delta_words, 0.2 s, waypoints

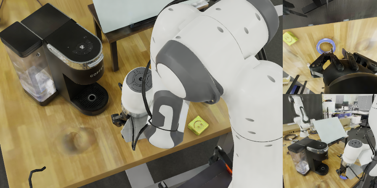R -29 1100 606, -8 98 18, -97 -3 -26, 42. Camera 1176, 0 84 55, 100 0 0

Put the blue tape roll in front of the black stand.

R right 1 down 9 away 7 tipaway 1 ccw 3 tipright 1 close 1
